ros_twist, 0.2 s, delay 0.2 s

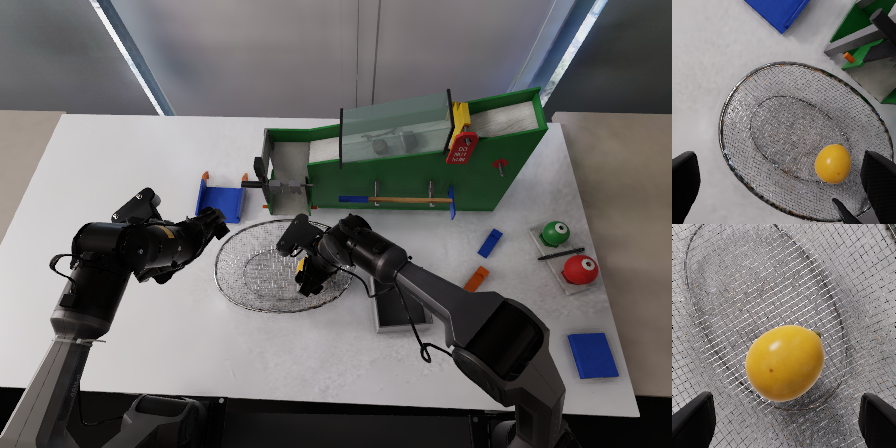R 299 77 109, 16 30 -94, 89 -45 1, 82. L 270 268 252, 42 -6 -91, 56 -77 31, 95. Camera 3 0 875, 46 5 -89, 6 -100 -2

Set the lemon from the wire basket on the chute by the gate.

right_twist: {linear: {x: 0.019, y: 0.037, z: -0.092}, angular: {x: 0.00, y: 0.00, z: 0.00}}
right_gripper: {position: 0.081}
left_twist: {linear: {x: 0.000, y: 0.000, z: 0.000}, angular: {x: 0.00, y: 0.00, z: 0.00}}
left_gripper: {position: 0.095}
